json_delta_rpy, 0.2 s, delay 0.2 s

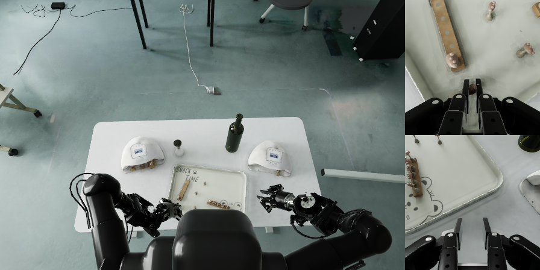R 312 -263 93, 37 53 -76, 82 -58 0, 29. L 269 126 27, 36 -31 -88, -65 -76 0, 10. Camera 13 0 1235, 47 1 -88, 2 -100 0

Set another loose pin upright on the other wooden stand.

{"right": {"grip": 0.35}, "left": {"position": {"x": 19.4, "y": -4.7, "z": 19.2}, "rotation": {"roll": 0.1, "pitch": 0.1, "yaw": 2.8}, "grip": 0.05}}
